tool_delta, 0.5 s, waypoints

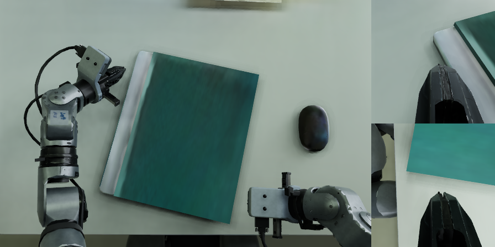R 131 637 -22, -56 83 0, 5 3 100, 0. L -148 665 266, 54 55 64, 80 -8 -60, 0. Camera 702, 0 98 21, 100 0 0

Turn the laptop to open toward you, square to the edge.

R504487512508500493500 L500500500500500500500
